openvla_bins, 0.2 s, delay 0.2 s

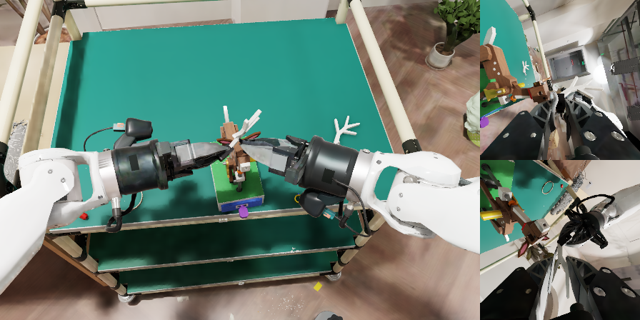R 13 -23 594, -90 -29 32, -40 29 -87, 23. L -33 -9 604, 95 -20 23, 17 -29 -94, 14. Camera 746, 1 -51 -86

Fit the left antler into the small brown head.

126 127 129 128 128 128 71 128 128 128 128 128 128 0
